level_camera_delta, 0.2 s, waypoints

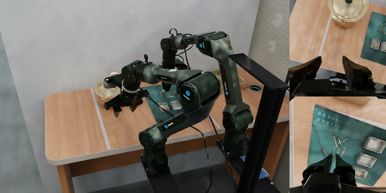R 104 696 1153, -3 100 5, 51 6 -86, 9. L -75 622 869, -20 92 33, 85 0 52, 60. Camera 734, 0 54 84, 100 0 0

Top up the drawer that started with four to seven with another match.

R502499507500512501499 L500500500500500500501
